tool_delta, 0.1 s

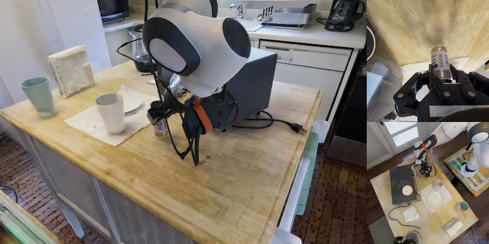R -80 334 544, -48 73 49, -73 -2 -69, 44. Camera 405, -2 54 84, 100 4 0

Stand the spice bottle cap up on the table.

R504485509501496498540
